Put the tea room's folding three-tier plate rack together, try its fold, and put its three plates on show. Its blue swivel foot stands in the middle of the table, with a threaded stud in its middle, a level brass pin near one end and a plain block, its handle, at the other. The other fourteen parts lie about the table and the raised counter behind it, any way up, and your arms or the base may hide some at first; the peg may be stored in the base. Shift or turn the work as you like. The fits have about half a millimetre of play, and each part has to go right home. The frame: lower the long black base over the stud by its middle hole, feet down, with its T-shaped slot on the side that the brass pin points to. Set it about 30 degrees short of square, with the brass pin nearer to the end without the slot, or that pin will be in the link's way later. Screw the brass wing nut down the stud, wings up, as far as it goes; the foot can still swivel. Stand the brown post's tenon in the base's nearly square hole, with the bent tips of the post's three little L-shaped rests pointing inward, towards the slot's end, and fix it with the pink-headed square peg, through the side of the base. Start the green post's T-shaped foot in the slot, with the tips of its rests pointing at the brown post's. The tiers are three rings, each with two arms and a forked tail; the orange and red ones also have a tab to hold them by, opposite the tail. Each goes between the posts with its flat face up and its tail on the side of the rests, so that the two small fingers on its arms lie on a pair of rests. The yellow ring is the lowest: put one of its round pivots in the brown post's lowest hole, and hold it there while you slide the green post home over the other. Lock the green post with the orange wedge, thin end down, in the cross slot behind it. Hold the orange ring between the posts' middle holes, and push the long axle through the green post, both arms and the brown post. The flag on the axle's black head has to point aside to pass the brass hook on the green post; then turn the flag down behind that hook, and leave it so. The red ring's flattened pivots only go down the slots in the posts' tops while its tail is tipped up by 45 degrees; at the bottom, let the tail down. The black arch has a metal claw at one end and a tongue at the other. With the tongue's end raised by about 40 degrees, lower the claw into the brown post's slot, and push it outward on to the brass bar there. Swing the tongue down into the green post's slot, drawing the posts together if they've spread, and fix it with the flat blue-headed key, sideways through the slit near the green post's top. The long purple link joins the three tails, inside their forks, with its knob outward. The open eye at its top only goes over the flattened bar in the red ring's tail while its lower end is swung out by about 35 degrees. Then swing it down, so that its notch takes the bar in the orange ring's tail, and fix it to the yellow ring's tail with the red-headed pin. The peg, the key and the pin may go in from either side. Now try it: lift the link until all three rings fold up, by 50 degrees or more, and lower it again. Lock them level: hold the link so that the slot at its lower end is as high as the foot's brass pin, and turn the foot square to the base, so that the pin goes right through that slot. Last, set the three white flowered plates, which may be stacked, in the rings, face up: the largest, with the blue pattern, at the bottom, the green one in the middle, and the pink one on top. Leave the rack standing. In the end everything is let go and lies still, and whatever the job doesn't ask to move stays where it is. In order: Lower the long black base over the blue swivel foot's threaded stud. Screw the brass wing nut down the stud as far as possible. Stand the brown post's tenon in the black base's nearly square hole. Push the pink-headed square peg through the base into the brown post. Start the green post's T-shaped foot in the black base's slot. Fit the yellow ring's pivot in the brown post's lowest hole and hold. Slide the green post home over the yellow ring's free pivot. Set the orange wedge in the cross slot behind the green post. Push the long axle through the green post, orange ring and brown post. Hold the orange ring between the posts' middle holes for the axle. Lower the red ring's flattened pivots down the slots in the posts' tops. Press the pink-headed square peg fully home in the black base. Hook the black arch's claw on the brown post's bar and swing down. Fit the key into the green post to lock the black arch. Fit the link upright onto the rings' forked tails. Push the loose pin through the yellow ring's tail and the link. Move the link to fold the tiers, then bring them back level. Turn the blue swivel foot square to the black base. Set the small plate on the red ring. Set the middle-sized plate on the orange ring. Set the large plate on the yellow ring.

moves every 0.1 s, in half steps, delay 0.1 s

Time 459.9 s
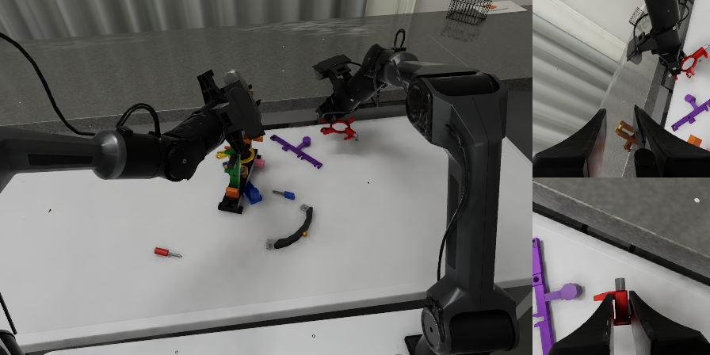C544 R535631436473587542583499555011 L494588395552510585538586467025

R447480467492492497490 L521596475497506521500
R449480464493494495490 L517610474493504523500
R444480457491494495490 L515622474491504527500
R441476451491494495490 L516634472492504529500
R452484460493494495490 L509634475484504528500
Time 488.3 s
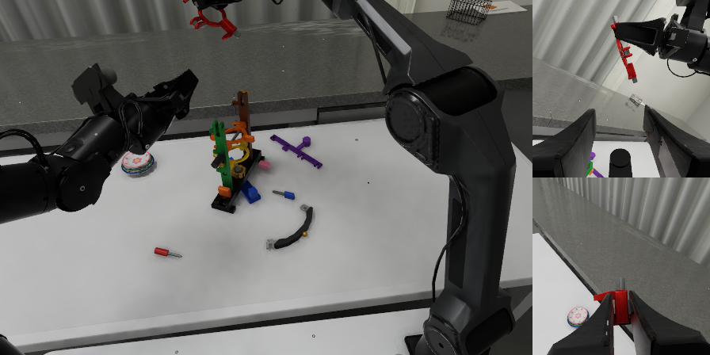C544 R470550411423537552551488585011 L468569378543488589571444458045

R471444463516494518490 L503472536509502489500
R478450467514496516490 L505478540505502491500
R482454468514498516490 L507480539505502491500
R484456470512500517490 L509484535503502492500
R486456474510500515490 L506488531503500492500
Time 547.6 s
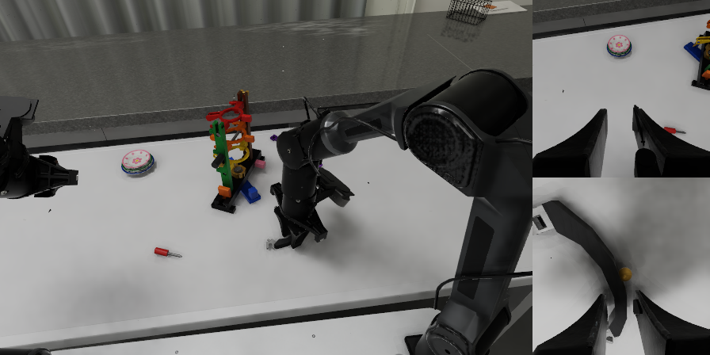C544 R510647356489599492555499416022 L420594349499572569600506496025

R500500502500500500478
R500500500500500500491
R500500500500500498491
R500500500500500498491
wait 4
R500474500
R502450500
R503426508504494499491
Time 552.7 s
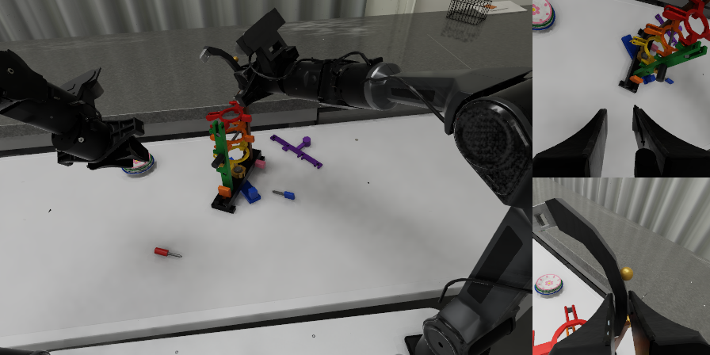C544 R486583406433531567562474574010 L448598364537581546591458500025

R485436496533470506491 L574482509483504464500
R487436496537468505491 L584480511480504458500
R489436493532474510491 L569478505485504464500
R493438491532472510491 L575474502483504462500
R497438490534470510491 L579470504482506458500
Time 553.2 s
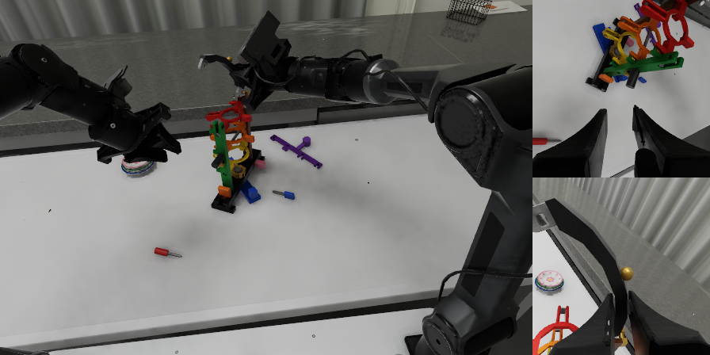C544 R484583408422525557544458579010 L461600370552577537581442506025

R499434490530474512491 L572468499485506464500
R502440488530474512491 L568466497485506464500
R504444487530474512491 L564462494487506465500
R506444487530476512491 L561460492487506465500
R504440487522482515491 L551458487490506471500
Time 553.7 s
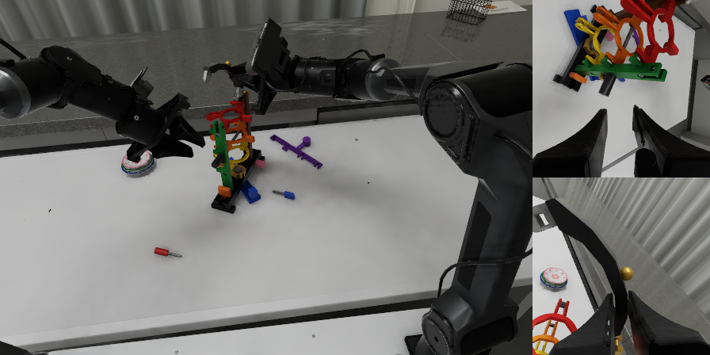C544 R483585408414521546528444578010 L470601374564571530571431512025

R505444489516488516491 L546456484492506473500
R505448491511492519491 L542452482495504474500
R505450493511494519491 L540452483495504474500
R505452493509496519491 L538450483495506474500
R505452493507498521491 L538450483495506474500
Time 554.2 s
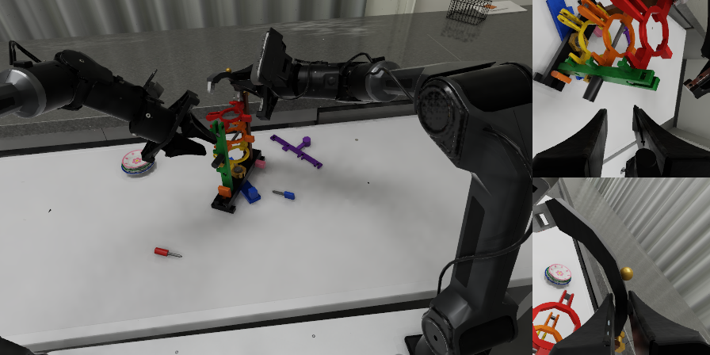C544 R483587407412520542523440576010 L474602376568567528566427516025

R507458493505498522491 L538450483495506474500
R507462493503498520491 L536450481495506476500
R507460495503498520491 L531448478497506478500
R507460495500500518491 L527446474497506480500
R507460495500500518491 L525446473497506480500
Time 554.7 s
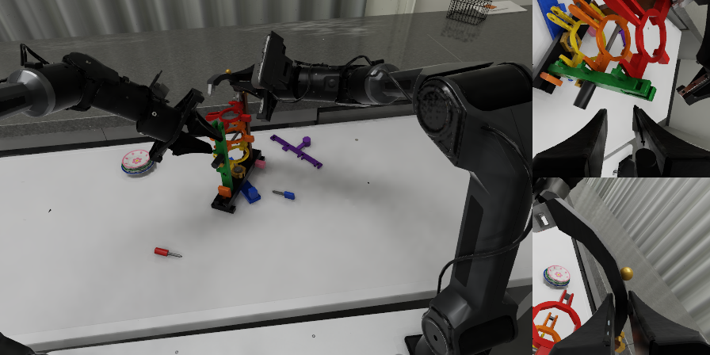C544 R483587407411518542523438575010 L476602378571566527563425518025

R507460495500500518491 L525448473498506482500
R507460495500500518491 L525448473498506482500
R507460495498500518491 L521452475500506484500
R506462497500500514491 L516464482500504488500
R503464496502500512491 L509480489499502494500
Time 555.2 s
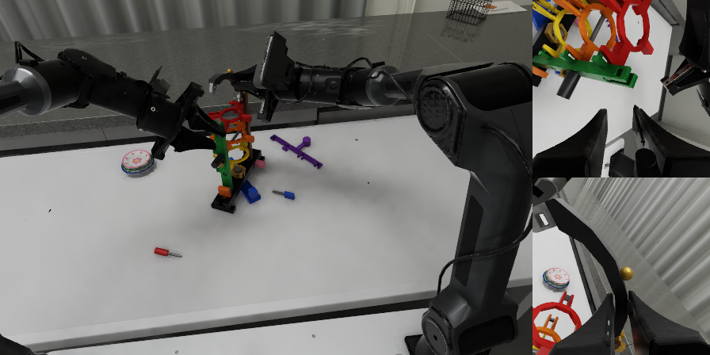C544 R484586407411515543526440576010 L479597375575561525558421517025

R501468496503498510491 L503492496
R499474496503498506491
R499480496
R500484498
R500488498
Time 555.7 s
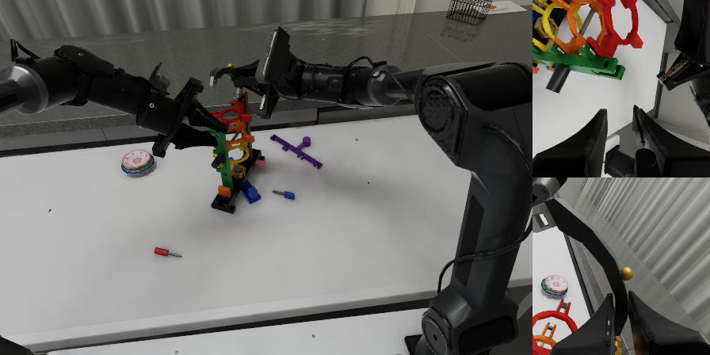C544 R484584406410512542528442576010 L480596375576560525558420516025

R500492500
hold
hold
hold
hold
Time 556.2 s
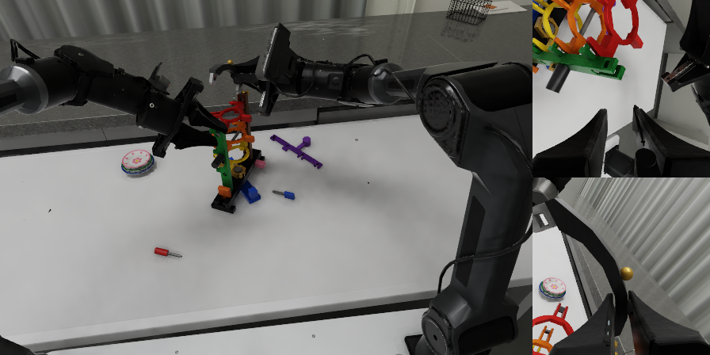C544 R484583406410511542528441576010 L480596375576560525558420517025

hold
hold
R502502502
hold
R502500504
hold
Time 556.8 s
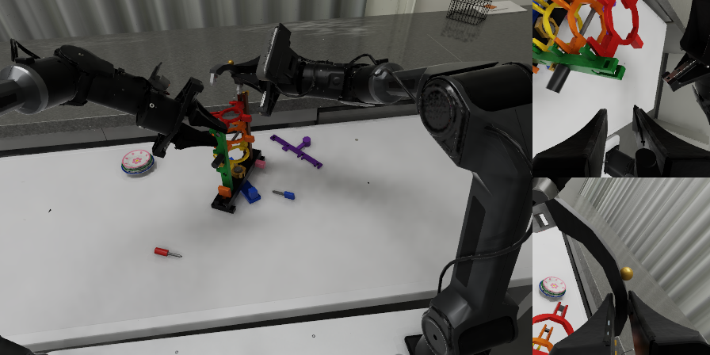C544 R484582407410511542528441576010 L480596375576560525558420517025

hold
R500504502
R500504502
R500504502
R500504502
R500504502
R500504500
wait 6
R500506500
R500508500
R500508500
R500508502
R500508502
R502508500
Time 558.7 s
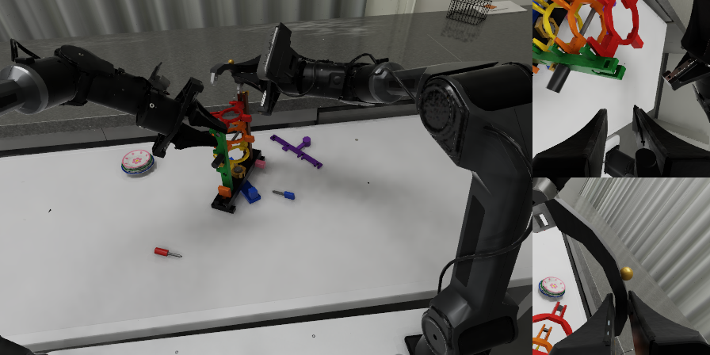C544 R484583407410511542528441576010 L480596375576560525558420517025

R502506500
R502508500
R502510500
R500510502
R500508502
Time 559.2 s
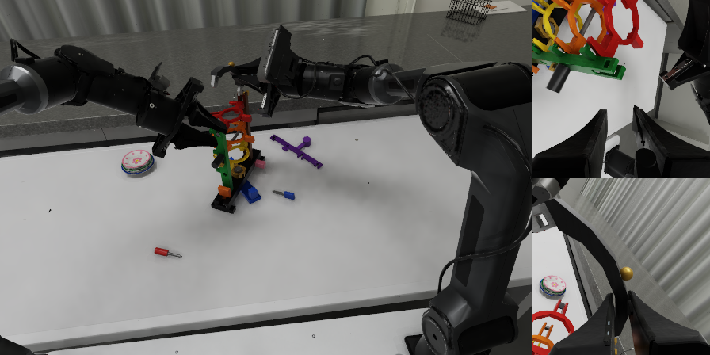C544 R484584407410511542527440575010 L480596375576560525558420517025

R500508502
R500510500
R500514500
R500512498
R500508498
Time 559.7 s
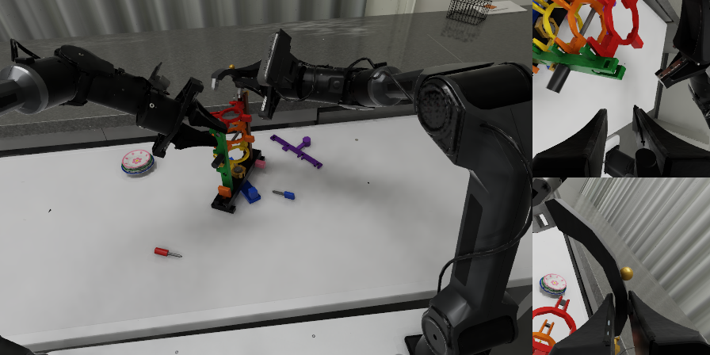C544 R484585407410512542527440575010 L480596375576560525558420517025

hold
hold
hold
R498508498
R498512498
